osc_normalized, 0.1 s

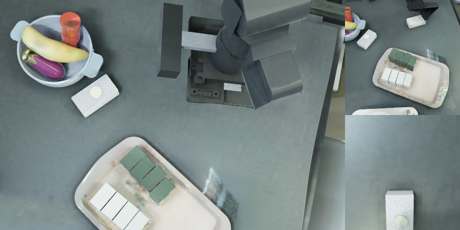R -156 -240 57, 21 4 -98, 22 -98 1, 74. L -38 136 231, -8 -73 -68, -99 11 0, 74. Camera -117 12 700, 7 -26 -96, -97 -26 0

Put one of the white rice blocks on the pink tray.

[0.007, 0.002, -0.038, 0.000, 0.000, 0.000, -1.00, 0.000, 0.000, 0.000, 0.000, 0.000, 0.000, -1.00]
